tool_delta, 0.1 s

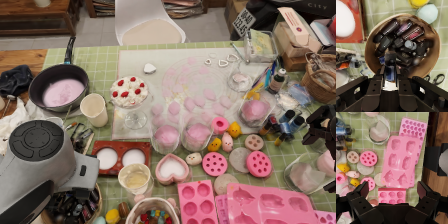R 285 422 157, 1 100 -4, 9 -4 -99, 85. L -276 617 165, -27 96 5, -4 4 -100, 17. Camera 721, 0 84 54, 100 0 0

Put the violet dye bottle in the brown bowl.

L493517509498504483484
